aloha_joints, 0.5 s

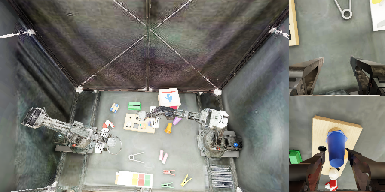R joints -19 15 10 8 52 -29, 126 -30 102, -4 26 -97, -99 -10 1, 44. L joints -12 -36 51 1 54 -2, -49 240 150, -6 -33 -94, -98 21 -1, 53. Camera -231 -4 1239, 44 2 -90, 3 -100 -1
[-0.217, -0.624, 0.892, 0.012, 0.947, -0.030, 1.00, -0.331, 0.253, 0.166, 0.147, 0.903, -0.510, 0.83]

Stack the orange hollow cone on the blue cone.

[-0.217, -0.624, 0.892, 0.012, 0.947, -0.030, 1.00, -0.337, 0.200, 0.126, 0.143, 0.996, -0.511, 0.85]
